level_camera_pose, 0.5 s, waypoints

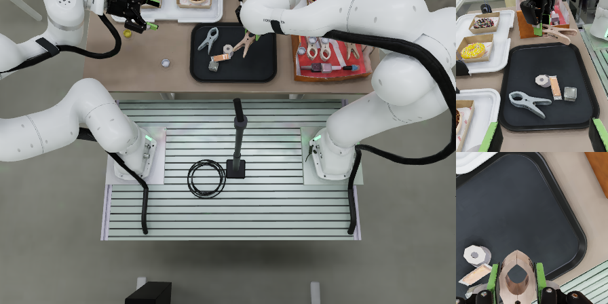R 80 968 654, 0 100 1, 83 0 -56, 38. L -239 893 668, 90 44 -2, -2 0 -100, 88. Camera 1108, -1 98 22, 100 1 0
R520742414500600501583500444038 L440723417590544498498500400088

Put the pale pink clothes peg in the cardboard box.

R568737421500600507597502475000
